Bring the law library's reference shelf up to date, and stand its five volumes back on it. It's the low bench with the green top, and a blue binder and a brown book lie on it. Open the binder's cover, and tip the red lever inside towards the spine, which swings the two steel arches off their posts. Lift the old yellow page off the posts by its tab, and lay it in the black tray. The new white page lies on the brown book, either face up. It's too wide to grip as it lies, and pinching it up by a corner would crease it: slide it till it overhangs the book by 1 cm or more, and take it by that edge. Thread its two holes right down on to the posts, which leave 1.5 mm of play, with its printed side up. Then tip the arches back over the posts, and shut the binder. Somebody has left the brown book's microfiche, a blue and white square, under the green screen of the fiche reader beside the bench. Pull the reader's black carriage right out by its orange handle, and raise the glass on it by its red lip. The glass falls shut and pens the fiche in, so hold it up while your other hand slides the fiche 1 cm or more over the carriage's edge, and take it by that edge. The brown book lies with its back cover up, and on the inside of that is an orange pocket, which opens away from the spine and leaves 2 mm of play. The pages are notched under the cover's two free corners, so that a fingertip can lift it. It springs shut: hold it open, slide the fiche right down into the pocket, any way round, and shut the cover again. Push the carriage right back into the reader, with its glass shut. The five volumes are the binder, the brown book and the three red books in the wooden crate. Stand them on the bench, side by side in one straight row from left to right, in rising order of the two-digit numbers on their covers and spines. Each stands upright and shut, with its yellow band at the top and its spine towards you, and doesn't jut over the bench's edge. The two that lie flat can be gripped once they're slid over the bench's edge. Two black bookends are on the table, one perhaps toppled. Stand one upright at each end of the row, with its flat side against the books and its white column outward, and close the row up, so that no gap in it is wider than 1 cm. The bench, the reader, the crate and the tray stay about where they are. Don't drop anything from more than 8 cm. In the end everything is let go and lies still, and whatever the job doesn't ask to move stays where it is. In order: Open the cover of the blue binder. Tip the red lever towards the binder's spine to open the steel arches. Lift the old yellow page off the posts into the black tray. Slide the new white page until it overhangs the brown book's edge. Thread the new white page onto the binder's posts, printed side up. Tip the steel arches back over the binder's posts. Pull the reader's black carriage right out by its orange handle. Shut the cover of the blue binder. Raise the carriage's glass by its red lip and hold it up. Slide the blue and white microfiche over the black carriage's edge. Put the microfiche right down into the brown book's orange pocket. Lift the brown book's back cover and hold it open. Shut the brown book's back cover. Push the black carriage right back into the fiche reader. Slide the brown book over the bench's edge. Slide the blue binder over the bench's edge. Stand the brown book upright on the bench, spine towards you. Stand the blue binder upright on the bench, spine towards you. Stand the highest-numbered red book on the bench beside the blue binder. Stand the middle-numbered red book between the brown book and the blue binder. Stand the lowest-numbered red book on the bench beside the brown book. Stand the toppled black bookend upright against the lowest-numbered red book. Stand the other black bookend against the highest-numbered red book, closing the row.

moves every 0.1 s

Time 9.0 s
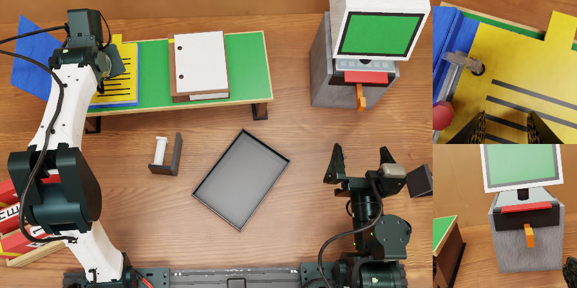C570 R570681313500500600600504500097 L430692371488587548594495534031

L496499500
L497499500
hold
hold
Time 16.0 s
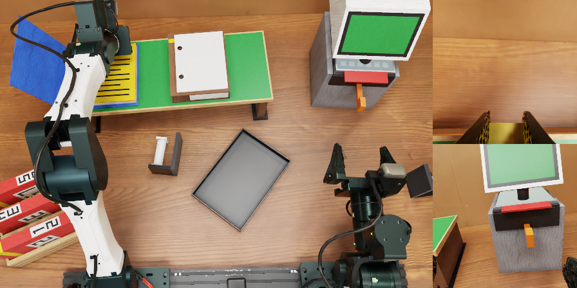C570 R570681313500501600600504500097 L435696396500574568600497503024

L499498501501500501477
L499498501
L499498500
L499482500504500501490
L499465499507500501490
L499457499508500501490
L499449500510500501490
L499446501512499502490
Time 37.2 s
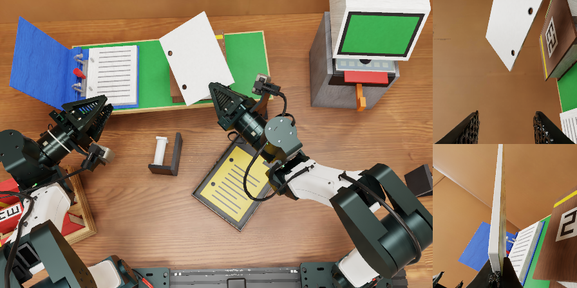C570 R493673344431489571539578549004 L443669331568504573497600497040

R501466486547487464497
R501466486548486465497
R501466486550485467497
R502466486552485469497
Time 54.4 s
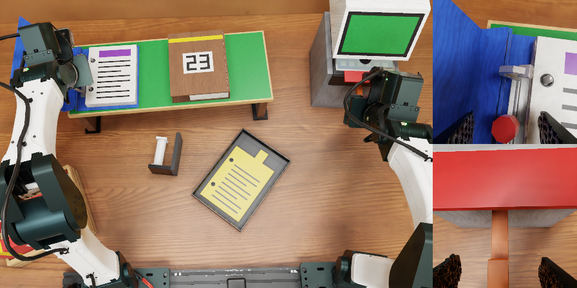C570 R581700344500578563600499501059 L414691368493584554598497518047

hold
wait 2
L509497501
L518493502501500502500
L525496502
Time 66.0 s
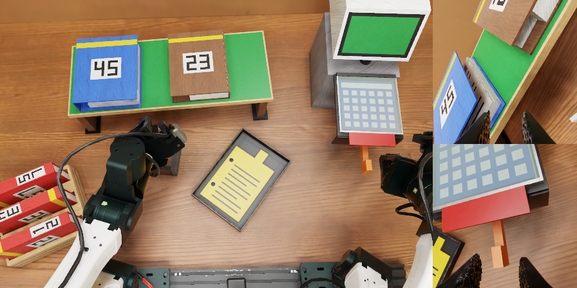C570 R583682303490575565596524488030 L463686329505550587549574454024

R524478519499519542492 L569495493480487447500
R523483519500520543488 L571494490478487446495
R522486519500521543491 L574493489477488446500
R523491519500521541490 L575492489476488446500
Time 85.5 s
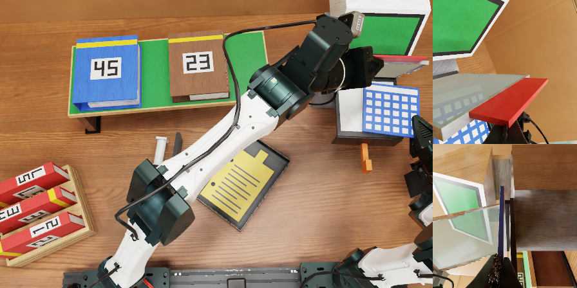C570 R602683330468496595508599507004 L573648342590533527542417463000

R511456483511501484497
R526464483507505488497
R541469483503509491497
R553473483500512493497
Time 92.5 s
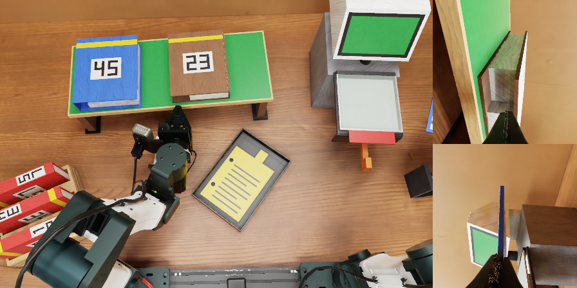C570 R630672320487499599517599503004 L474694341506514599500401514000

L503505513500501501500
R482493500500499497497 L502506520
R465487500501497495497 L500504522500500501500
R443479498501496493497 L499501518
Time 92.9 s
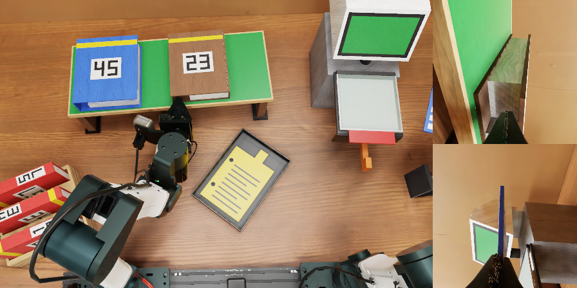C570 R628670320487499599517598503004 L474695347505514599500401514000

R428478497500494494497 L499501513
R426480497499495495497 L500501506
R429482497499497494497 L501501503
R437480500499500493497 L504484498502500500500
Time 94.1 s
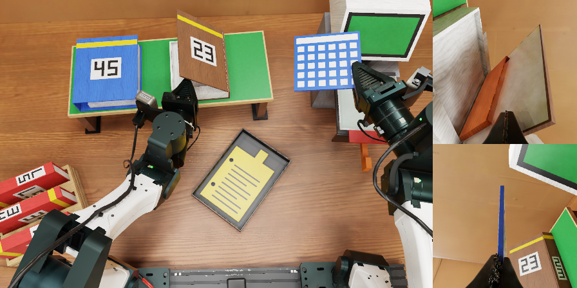C570 R556647343460508591528596504004 L481677350521512597501401512000

R449471549502500496497 L527467498507524499500
R451474548502503492497 L528475499506523499500
R453480547502505488497 L530481500505522499500
R448487538502506478497 L530486499505521499500
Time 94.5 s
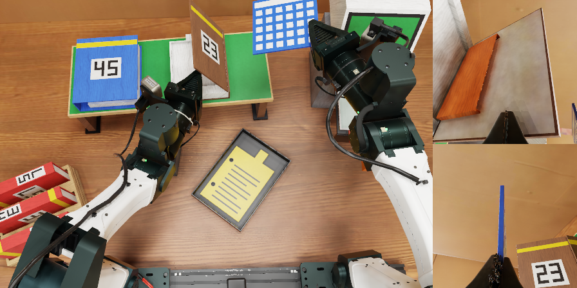C570 R537640359458511590534594505004 L487671352540508591502400508000

R442490530503506469497 L530489499504521499500
R434489521505505462497 L530493498504521499500
R432488518507504458497 L530495497504521499500
R438490513508503455497 L528497498504520499500
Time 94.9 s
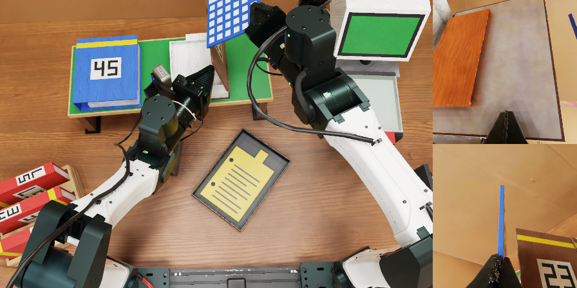C570 R511639367461525589564576507004 L494669353556503583500400504000

R446492510508503453497 L526498499503518499500
R468498505508503451497 L521498500503514500500
R484503502508503449497 L516498501503511500500
R495507499507503450497 L510498500503507500500
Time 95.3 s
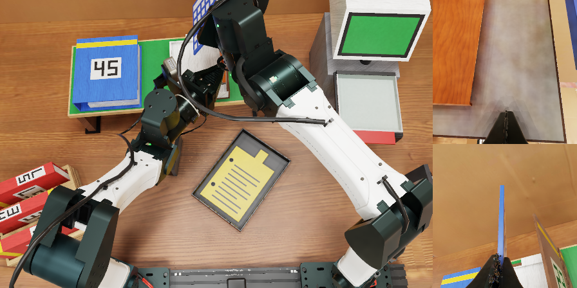C570 R498642368475536590592538511004 L500669354566501575499400501000

R493508498507501451497 L506498499502505500500
R494508498505500458497 L504498498501503500500
R497508500504500463497 L504498498
R502505501503501473497 L504498498
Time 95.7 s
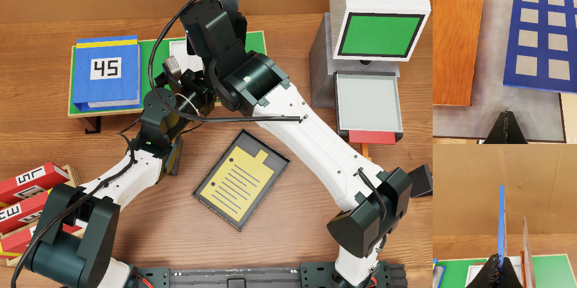C570 R496645369488540591599500513004 L500669354567500574499400501000

R503502500502501480497 L504498499
R502500498501501487497 L504498499
R499499497501500492497 L503498499
R497500496500500495497 L502499499
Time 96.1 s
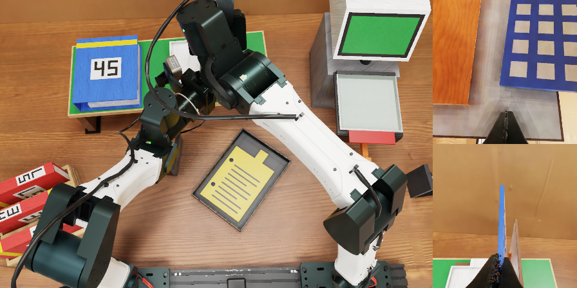C570 R498646370493540591599490512004 L500669354568500573499400501000

R497500496500500496497 L502499499
R496501496500500496497
R497501497
R499501499
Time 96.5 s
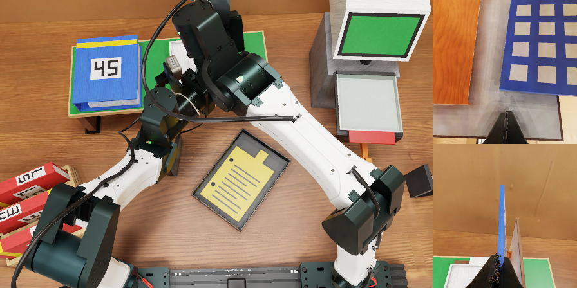C570 R497646369494540591598486512004 L500669354568500573499400500000

hold
hold
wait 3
R507500500500499503497
R514500500500499505497
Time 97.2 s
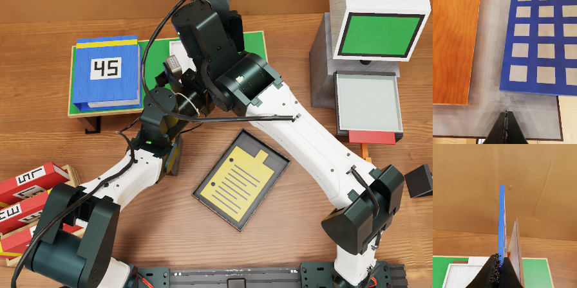C570 R497646369494540592598486512004 L500669354568500573499400500000

R516503499500499505497
R517502497500499505497
R514499494500499506497
R510499492500498506497
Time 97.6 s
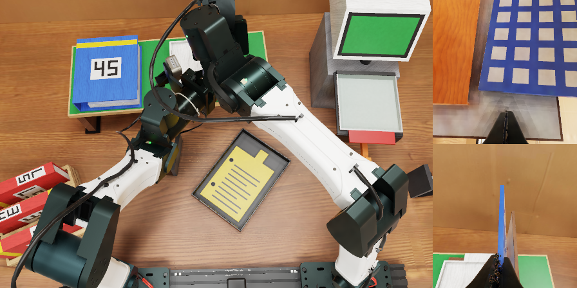C570 R499650370494541591598487513004 L500669354568500573499400500000

R508498493500499506497
R508497495501500505497
R508495496501500505497
R509494496501500505497
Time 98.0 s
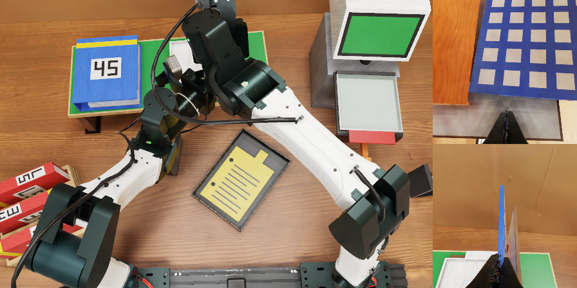C570 R499651369493541591598488513004 L500669354568500573499400500000

R509492496501500505497
R509492496501500505497
R509492496501500505497
R509492496501500505497
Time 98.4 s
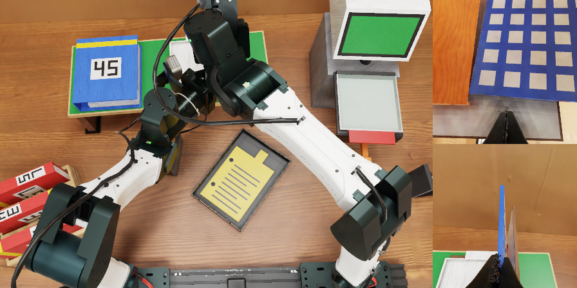C570 R500651369493541591599489513004 L500669354568500573499400500000

R507493496501500504497
R503495497
hold
hold
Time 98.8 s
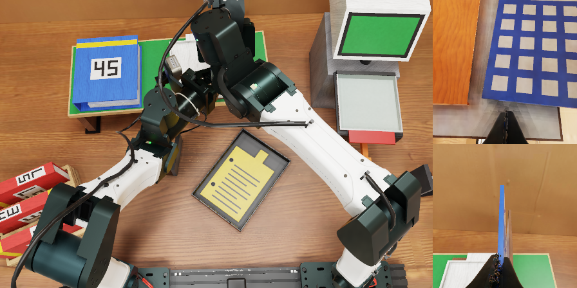C570 R501649368491540591599492513004 L500669354568500573499400500000

R500502501
hold
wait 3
R500503500
R501506500500500499497
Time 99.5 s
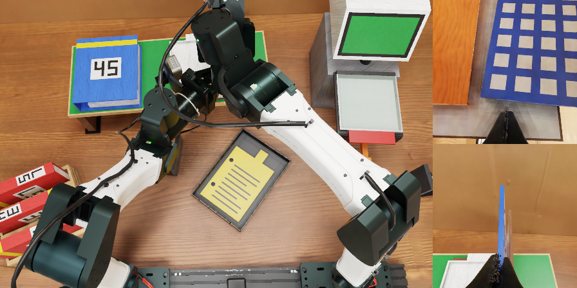C570 R501649368491539591599493513004 L500669354568500573499400500000

R501509500
R502508499
R503505499
R503503498
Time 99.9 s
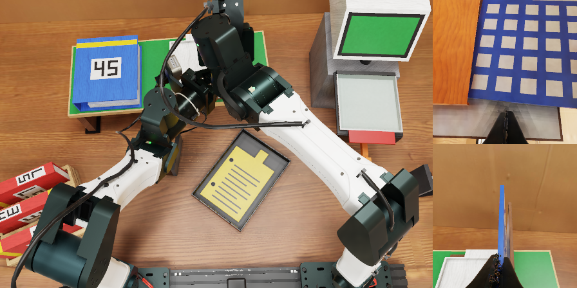C570 R501653368491540591599492513004 L500669354568500573499400500000

R503500497
R504499496
R503500495500499500497
R502501495
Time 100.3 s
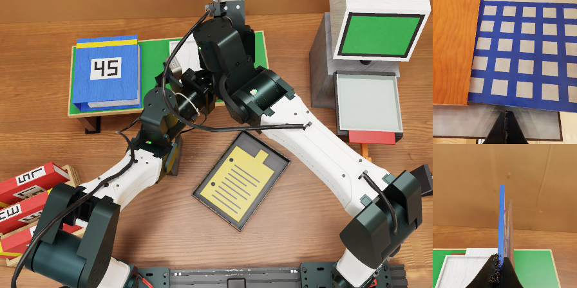C570 R501653368490540591599493514004 L500669354568500573499400500000

R500507500498499500497
R498513505495499499497
R499516505494499499497
R500518505493500499497
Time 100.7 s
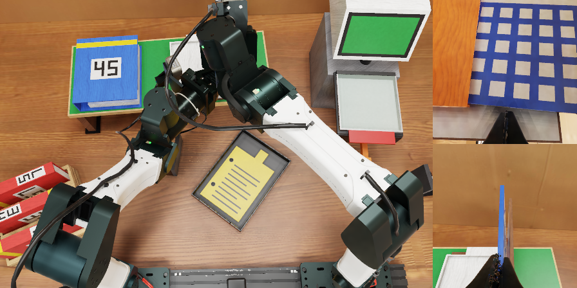C570 R502654368489541590599495514004 L500669354568500573499400500000

R500516505494500499497
R499514505495500499497
R498512505496500499497
R497512505497500498497
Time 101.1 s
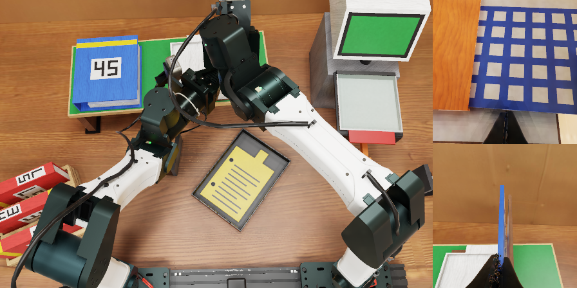C570 R503655368489543589599497514004 L500669354568500573499400500000

R497511505497500498497
R497511505497500497497
R497511505497500497497
R497510504498500497497
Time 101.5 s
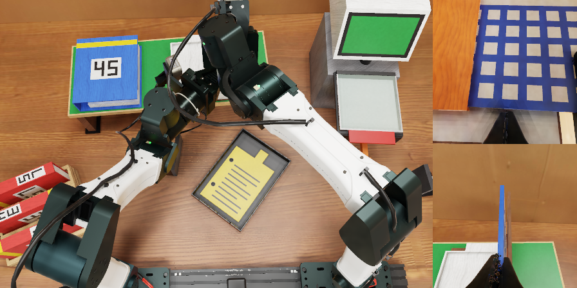C570 R502657368489545589599496514004 L500669354568500573499400500000

R499506503
hold
R501496501
R501496501
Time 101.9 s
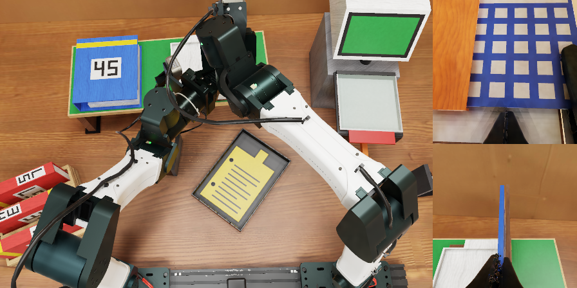C570 R502659369489547588599495515004 L500669354568500573499400500000

R501496501
R501497500
R501497500
R501497500
R501498500
R501498500
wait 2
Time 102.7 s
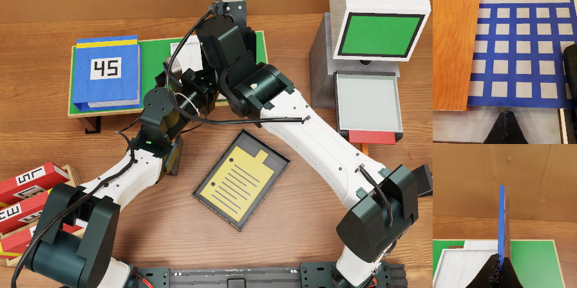C570 R502659369489547588599495515004 L500669354568500573499400500000

R501498500501501500515
R501498500501501501515
R500499500500500501511
R498501499
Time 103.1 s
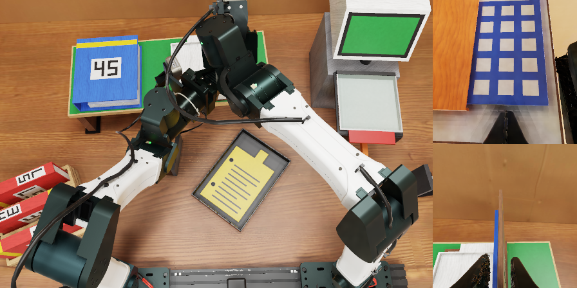C570 R503658369492545589599493513017 L500669354568500573499400500000

R497501499
R497501499
R497501499
R497501499
R498501499
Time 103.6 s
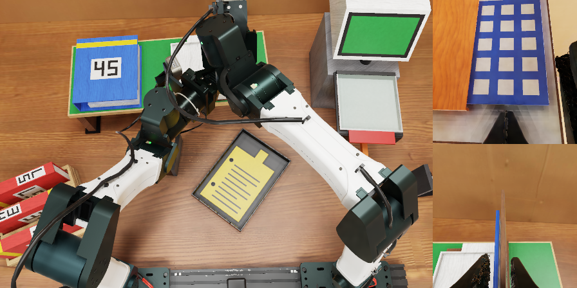C570 R502658369490546588599494514017 L500669354568500573499400500000

hold
hold
hold
hold
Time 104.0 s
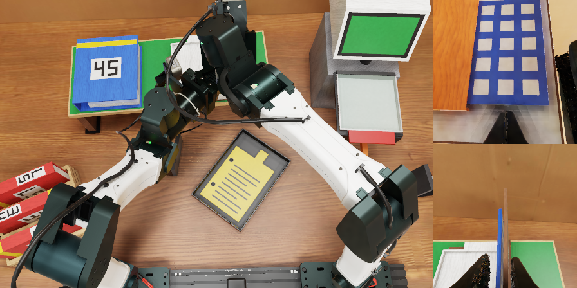C570 R502658369489546588599495515017 L500669354568500573499400500000

hold
R505490484502501500500
R510481468503502500500
R520474448502500500500
R524470435502498500500
R541481439501498501500 L488500497498487501500
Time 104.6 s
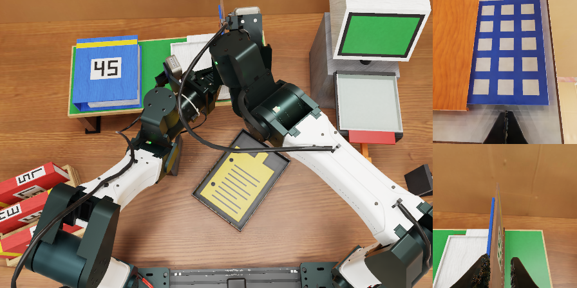C570 R509650354487545589599496516018 L500669354567500574500400500000

R556496449 L475500494497474502500
R569510456499504498500 L461504490495465503500
R576517460499508496500 L450509489494462503500
R553529452500506496500 L444520491493460503500
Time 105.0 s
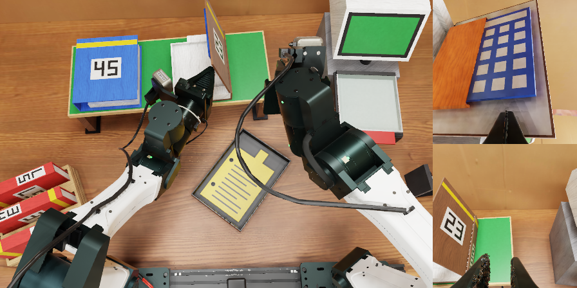C570 R531648338492542590599498510018 L492668351543505590502400505000

R530539445501503497500 L444526491492461502500
R520553445500502497494 L457538491491467502500
R523558448500502499494 L469547491491473502500
R532562455499503499494 L472552494492480502500
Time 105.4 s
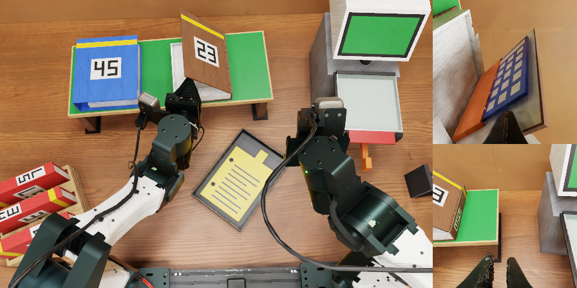C570 R540663319491543590599497511011 L481677349514511598502401511000

R537564459499502499500 L470560496492485502500
R536565467498498499500 L476559495494491501500
R533565473497495499500 L484555495495496500500
R533557484498495497500 L489544495496498501500
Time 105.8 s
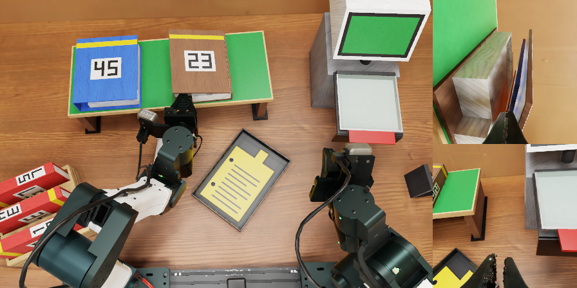C570 R554679308492539592600502507009 L477691348506513599501401513000

R532551492499496495500 L491534495496499501500
R531547501497499493492 L492522496497499501500
R528545508496501492492 L493517496496499501500
R514548521493498493500 L486507483498494501500
